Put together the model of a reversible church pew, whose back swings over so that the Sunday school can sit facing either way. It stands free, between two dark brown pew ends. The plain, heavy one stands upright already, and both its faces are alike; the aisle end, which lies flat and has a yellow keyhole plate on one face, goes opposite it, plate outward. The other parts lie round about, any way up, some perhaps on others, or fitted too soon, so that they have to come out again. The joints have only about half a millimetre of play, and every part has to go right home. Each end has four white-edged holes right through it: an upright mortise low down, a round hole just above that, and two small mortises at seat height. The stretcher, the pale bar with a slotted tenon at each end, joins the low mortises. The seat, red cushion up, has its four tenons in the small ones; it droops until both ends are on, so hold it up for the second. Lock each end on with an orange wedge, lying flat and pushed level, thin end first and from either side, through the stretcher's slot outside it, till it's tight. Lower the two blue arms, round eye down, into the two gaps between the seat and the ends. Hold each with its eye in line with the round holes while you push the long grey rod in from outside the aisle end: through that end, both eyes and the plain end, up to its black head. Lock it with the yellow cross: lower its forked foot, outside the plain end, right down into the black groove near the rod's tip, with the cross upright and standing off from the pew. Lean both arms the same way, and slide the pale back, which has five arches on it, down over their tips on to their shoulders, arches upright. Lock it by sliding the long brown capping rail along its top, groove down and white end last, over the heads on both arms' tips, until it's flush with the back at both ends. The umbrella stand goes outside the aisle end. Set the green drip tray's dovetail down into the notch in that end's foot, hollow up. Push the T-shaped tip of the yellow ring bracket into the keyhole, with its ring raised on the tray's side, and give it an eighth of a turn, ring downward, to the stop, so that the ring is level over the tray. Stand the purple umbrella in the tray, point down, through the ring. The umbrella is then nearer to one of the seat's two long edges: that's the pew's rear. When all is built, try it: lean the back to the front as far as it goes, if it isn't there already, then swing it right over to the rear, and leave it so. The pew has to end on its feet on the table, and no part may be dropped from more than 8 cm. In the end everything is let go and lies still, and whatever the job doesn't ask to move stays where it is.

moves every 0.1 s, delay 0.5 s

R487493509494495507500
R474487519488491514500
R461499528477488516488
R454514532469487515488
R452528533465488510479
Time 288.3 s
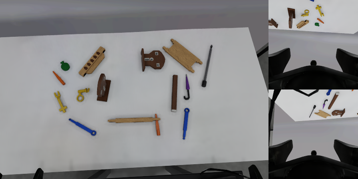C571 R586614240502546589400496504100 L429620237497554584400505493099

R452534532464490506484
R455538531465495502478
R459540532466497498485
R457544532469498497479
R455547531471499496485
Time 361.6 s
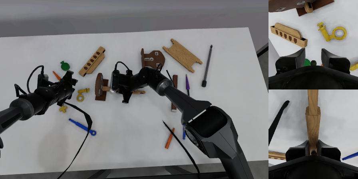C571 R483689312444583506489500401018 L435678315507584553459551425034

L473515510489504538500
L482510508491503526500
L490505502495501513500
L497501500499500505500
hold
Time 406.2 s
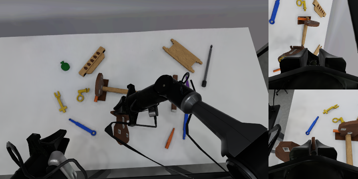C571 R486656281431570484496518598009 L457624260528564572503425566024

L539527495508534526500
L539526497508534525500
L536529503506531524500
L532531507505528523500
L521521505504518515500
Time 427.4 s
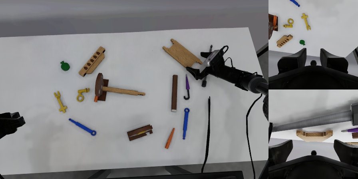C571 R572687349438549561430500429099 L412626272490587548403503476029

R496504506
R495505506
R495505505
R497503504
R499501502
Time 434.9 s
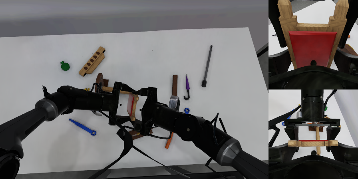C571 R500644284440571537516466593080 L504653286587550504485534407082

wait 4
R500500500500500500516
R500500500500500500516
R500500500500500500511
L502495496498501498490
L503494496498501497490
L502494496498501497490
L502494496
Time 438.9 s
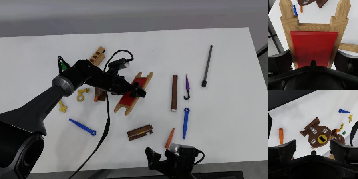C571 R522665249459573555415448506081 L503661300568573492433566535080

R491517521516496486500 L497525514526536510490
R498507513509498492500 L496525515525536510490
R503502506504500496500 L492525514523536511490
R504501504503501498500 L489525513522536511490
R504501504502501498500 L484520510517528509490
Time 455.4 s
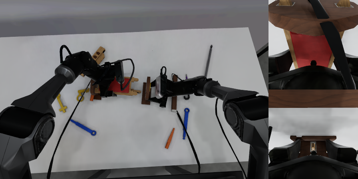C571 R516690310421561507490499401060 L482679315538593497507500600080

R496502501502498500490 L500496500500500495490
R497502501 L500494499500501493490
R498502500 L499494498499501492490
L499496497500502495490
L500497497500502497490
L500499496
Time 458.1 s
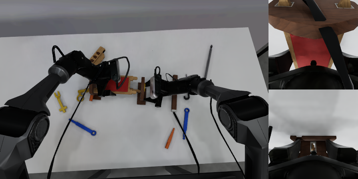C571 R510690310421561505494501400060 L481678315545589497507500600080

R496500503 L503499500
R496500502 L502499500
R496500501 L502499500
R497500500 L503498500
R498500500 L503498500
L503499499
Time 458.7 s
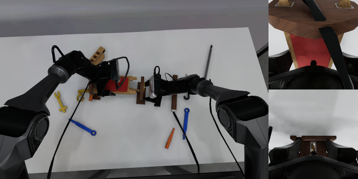C571 R510690310421561506493500400060 L481678315545589497507500600080

L503498500
L503499500
R504500499 L507499499
R509500499 L511498499500500498490
R509500499 L510498499
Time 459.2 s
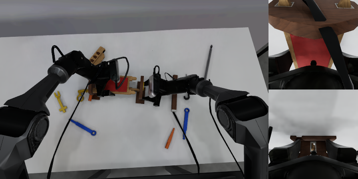C571 R510690311421561507491500400060 L481678315545589497507500600080

R512500499 L513498498
R516500499 L515498498
R517500498 L516498498
R518500498 L514498498
R519500498 L510498500
R520500497 L501500503
R520500499 L497500504
R519500499 L496500505
R517500500 L495500505
R516500500 L496500505
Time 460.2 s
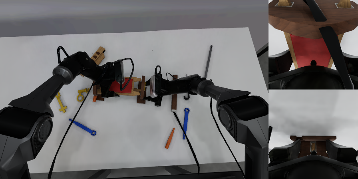C571 R511690311420560507492500400060 L486677314546589496509500600080

R516500500 L496500504
R516500500 L496500504
R513500500 L496500503
R508500500 L496500503
R503500500 L496501502
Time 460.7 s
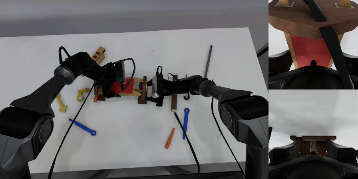C571 R512690310420559506492500400060 L487677314546588496509500600080

L497501502
L498500501
hold
hold
hold
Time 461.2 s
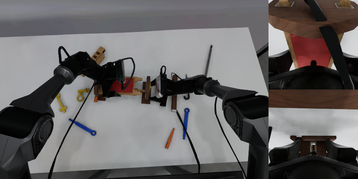C571 R516690311420560507492500400060 L487677314547588497508500600080

L500501500
L500502500500500502490
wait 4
R498499500
R496499500
R494500501
R494500501
R492499502
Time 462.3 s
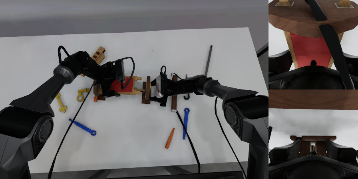C571 R516690311420560507492500400060 L486677315546589497507500600080

R491499502
R493499502
R495499503
R496499503
R497499503
R497499503
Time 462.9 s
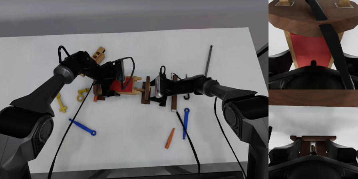C571 R515690311421561506492500400060 L486677315546589497507500600080

R498499502
R498500502
hold
hold
hold
hold
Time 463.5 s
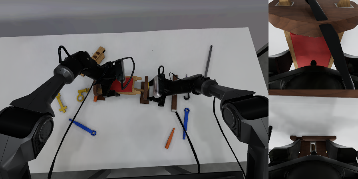C571 R514690311421561506492501400060 L486677315545589497507500600080

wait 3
L501502500501500502490
L502504500501500505490
L502507500501499508490
L501507501501499509490
R498500500 L499505502501499506490
R496500500 L499502502500499503490
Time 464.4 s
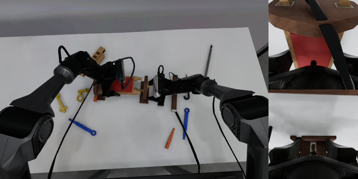C571 R514690311421561507492501400060 L486677315545589497507500600080

R496500500
R498500500
hold
hold
hold
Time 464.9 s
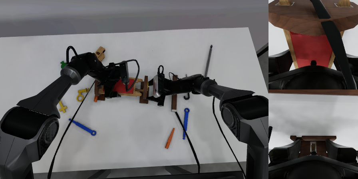C571 R514690311421561507492500400060 L487679314537593498508500600080

hold
hold
L498500499
L498500499500502500490
hold
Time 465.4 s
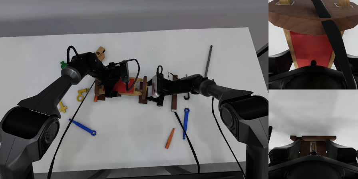C571 R513690311421560506492500400060 L487679315537593498507500600080

L498500499
R498499500
R496499500
R495499501
R494499501
R494500501
R494500501
R496500500
R497499501
R498500500
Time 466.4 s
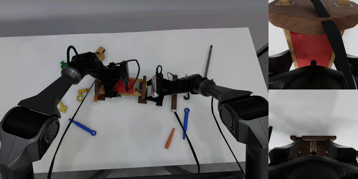C571 R512690311421561507492501400060 L487679315537593497508500600080

hold
R495500501
R492500501
R491500501
R491500501
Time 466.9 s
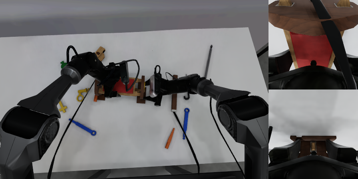C571 R510690311421561507492500400060 L486679315537593497508500600080

R490500501 L502500498
R491500500 L502500499
R495500500 L502500499
R498500500 L502500499
L502500499
L502500499
L502500499
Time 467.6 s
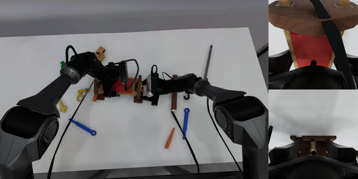C571 R507690312421561507492501400060 L486679315537593497508500600080

L502500499
L502500499
L502500499
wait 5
R499500500500500500514
R499500500500500500514
R499500500500500500510
R502501499
R503501500 L498500501
R503502500 L498500501
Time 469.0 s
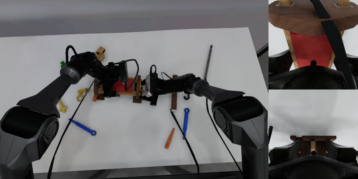C571 R506690312421561507492501400063 L486679315536593497508500600080

R502501499 L498500501
R501501499 L498500501
R501502499 L498500501
R501501499 L498500501
L498500501
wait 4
R513491499
R525482497
R531470487507503493500
R530461478514505486500
R525466461520503476495
R520472450522500470495
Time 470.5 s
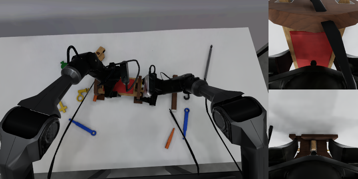C571 R506690311421561506492500400073 L486679315537593497509500600080

R516481440523494467486
R515487437522489465488
R513492439520484466484
R512495442519481466489
R511498446517478467486
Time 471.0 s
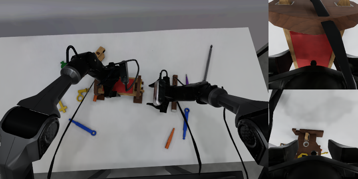C571 R518679302433572519488514402070 L486679315537593497508500600080

R511500449516477468490
R510501453513475468491
R511503456512475467495
R511505461510475467500
R511507465510476467500
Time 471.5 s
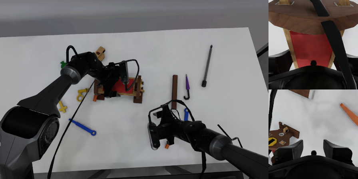C571 R524675272468589533526542413043 L486679315537593497508500600080

R512511470510477465500
R512514475510479463500
R512519488509486462500
R513522497508491462500
R511515503506496475500
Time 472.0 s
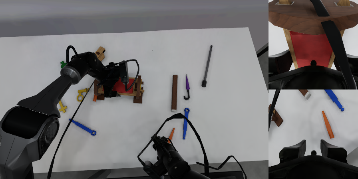C571 R528677252494591542572533439034 L486679315537593497508500600080

R510511502504501486500
R511514501502504493500
R510516501500504495500
R510517501500503496500
R510517501500503496500
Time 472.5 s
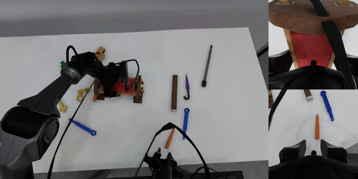C571 R530682246521582554592503460034 L486679315537593497508500600080

R510517501500503496500
R510517501500503496500
R510517501500503496500
R510517501500503496500
R510517501500503496500
R510517501500503496500
R510517501500503496500
R515526503500504494500
R518533505500505493500
R519535505500505493500
R521539508500505493500
R522543511500505493500
R522546512500505493500
R522549514500505493500
R500500500500500500500
R500500500500500500500
R505502496499501497500
R504502496499501497500
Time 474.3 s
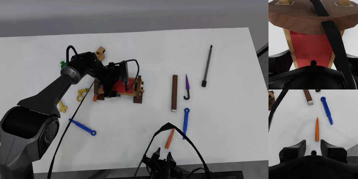C571 R530680247523579556592501461034 L486679315537593497508500600080

R504502497500500497500
R503502499500499497500
R502502499500498497500
R502502499500498497500
R502490504500502499466
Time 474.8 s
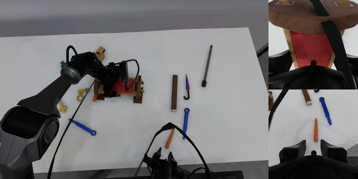C571 R532681246525579556591500459034 L486679315537593497508500600080

R502479508500505501466
R502478510500517509481
R501479511501528516500
R501485510501536520500
R501489509501539520500
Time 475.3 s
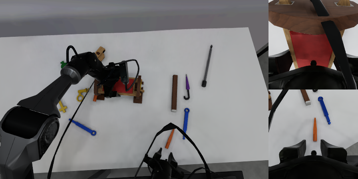C571 R532681246526579555591498459020 L486679315537593497508500600080

R502492509501540519514
R502493510501541518506
R501494510501542517505
R501495510501542517500
R501496510501542516508
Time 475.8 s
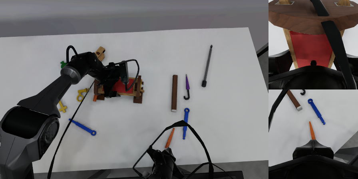C571 R534676249531585543571510430000 L486679315537593497508500600080

R501496510501542515506
R499497511501542514508
R499498511500543514506
R499499511500543513508
R500501511500543511506
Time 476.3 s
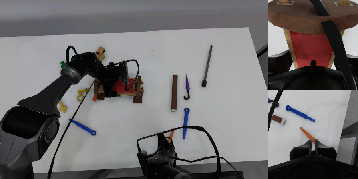C571 R537676252533591523518518403011 L486679315537593497508500600080

R499502511500543510508
R500503511499543509505
R500504512498544508507
R500504512498544508505
R500505512497544507500
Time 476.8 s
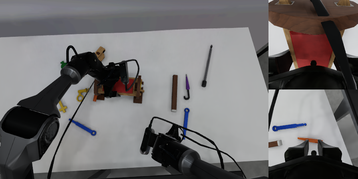C571 R539676255527596503459515410023 L486679315537593497508500600080

R500505512497543506500
R500506512496543505500
R500506511496543504500
R500507511494544503500
R499508510493544502500
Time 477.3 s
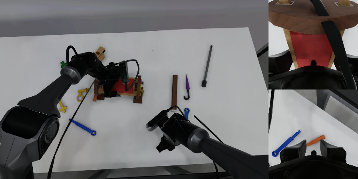C571 R540679257517598487417507444032 L486679315537593497508500600080

R499510508492542501500
R498511506492540500500
R498507506495527500500
R498502506498514500500
R499499505500505500500
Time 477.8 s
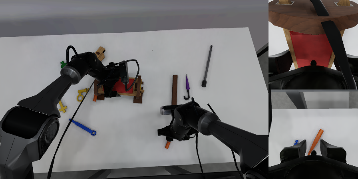C571 R542683259500596472400501501033 L486679315537593497508500600080

R500499505501503500500
R500498505
R500498505
R500498505
R499498504
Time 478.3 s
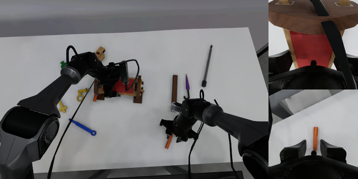C571 R542686259489593465408503539033 L486679315537593497508500600080

R500499503
hold
hold
hold
hold
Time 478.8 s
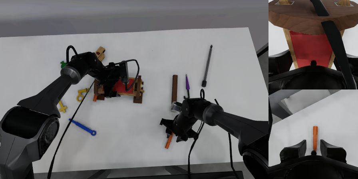C571 R542686260488593465409504540033 L486679315537593497508500600080

R498505499
R496510497501500499500
R496513496
R497514493499500498500
R498514490
R499513490
R500512490
R500512490
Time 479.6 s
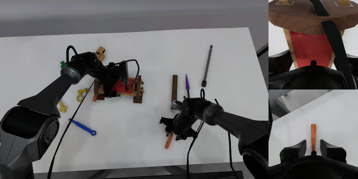C571 R541687262488594468409502542033 L486679315537593497508500600080

R500511490
R501508491
R501506492
R501504492
R502504493
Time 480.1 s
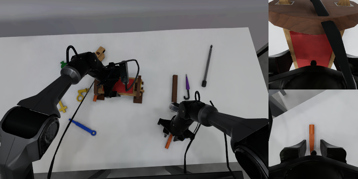C571 R540691261488594469410503543033 L486679315537593497508500600080

R502504493498499499468
R502504492498499499468
R501503494498499499482
R501502495498499500489
R501502495499499500489
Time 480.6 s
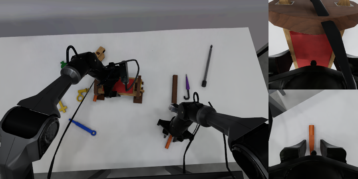C571 R540692260488594469410503543033 L486679315537593497508500600080

R501502495499499499489
R501502496
R500502497
R500502496
R501502496
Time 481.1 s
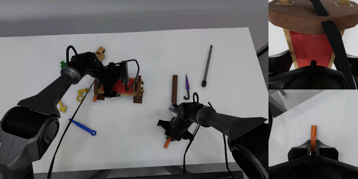C571 R540693260488594468409503542012 L486679315537593497508500600080

R501502496
R501502496
R501502496
R501502496
R500502497
R500502497
R501502496
R501502496
R501502496
R501491497
R501481496
R499474505500511503490
R498470517503522506490
R497477529503530507490
R495485535502535508490
R495498536499534506490
R495508535497533505490
R496508526497522503490
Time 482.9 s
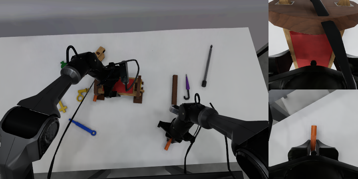C571 R540688259485594468413502549012 L486680315537593497508500600080

R498503517499512502490
R499498511501505501490
R499496510502503501490
R500496509502503500490
R500496509502503500490
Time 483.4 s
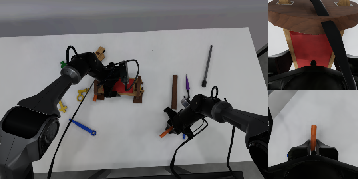C571 R538688268468591475438500579012 L486680315537593497508500600080

R500496508
R500497506
R500497504
R500498502
R500498501
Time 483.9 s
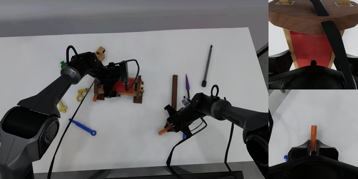C571 R537689270466591476444501583012 L486680315537593497508500600080

hold
hold
hold
hold
hold
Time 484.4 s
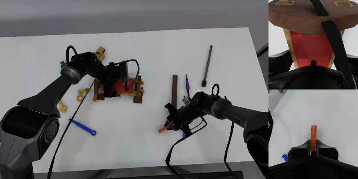C571 R537689271465591477445500584012 L486680315537593497508500600080

R501504500501498499490
R501507500501498497490
R501509500502497496490
R502511499502497496490
R501511498501497496490
R501512497499498497490
R501512495
R501510495
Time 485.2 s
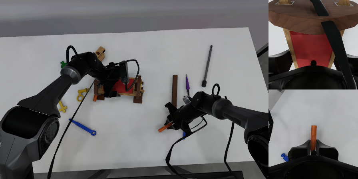C571 R538689273466592480445498584012 L486680315537593497508500600080

R500508496
R500506496
R500505496
R499505496
R499505496
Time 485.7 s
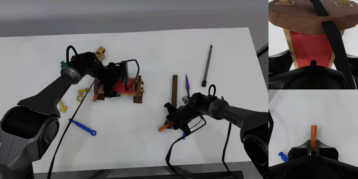C571 R538691273469593481444499583012 L486680315537593497508500600080

R500504497
R500502498
hold
hold
R500501500500499500518
R500501500500499500518
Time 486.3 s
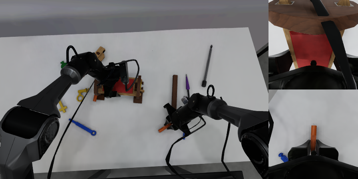C571 R538692272470593479444500583012 L486680315537593497508500600080

R500501500500500500513
hold
hold
hold
hold
hold
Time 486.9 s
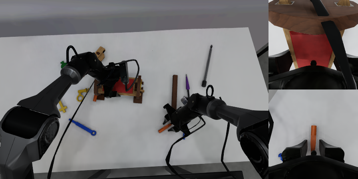C571 R538693272470593479443500582028 L486680315537593497508500600080

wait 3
R505485502500499500500
R510471505
R507469504504486500500
R504474503508473500500
R499483499510463499500
R496487496510458498500
R494490494509457497500
R493491494509457497500
